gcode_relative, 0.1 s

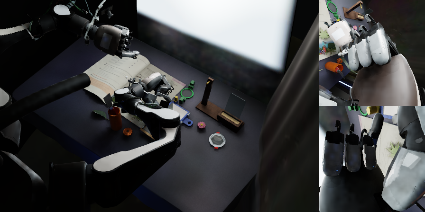R 505 3 52, 12 -42 -90, -95 -30 1, 29, tips 22 96 74, 24 43 81, 9 71 10, 26 66 -2, 39 65 -17. L 496 187 263, 34 -11 -94, 1 -99 12, 88, tips 34 -121 79, 29 -6 84, 25 -66 19, 40 -65 2, 52 -63 -12. Camera -208 -462 1119, 51 36 -79, 58 -82 0

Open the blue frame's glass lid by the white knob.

T1 G91 G1 X0.2 Y-0.1 Z-3.3 A0.0 B0.0 C0.0 S35.8
T2 G91 G1 X0.0 Y0.0 Z0.0 A0.0 B0.0 C0.0 S93.7
